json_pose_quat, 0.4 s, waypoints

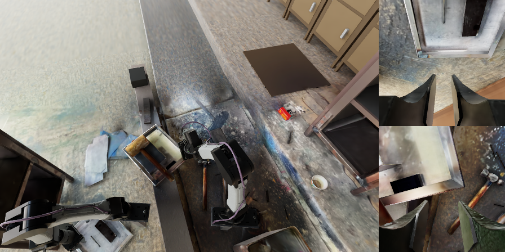R 318 -11 364, 43 41 -80, 51 -85 -16, 43. L -129 496 213, 4 3 -100, 82 -58 1, 22. Camera -157 -48 1362, 56 2 -83, 5 -100 0
{"right": {"position": [0.318, -0.011, 0.364], "rotation": [0.154, -0.921, -0.231, -0.273], "gripper": 0.043}, "left": {"position": [-0.129, 0.496, 0.213], "rotation": [0.006, -0.888, -0.459, -0.025], "gripper": 0.022}}

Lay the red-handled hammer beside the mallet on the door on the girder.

{"right": {"position": [0.317, -0.086, 0.357], "rotation": [0.123, -0.940, -0.170, -0.268], "gripper": 0.044}, "left": {"rotation": [0.005, -0.890, -0.456, -0.025]}}
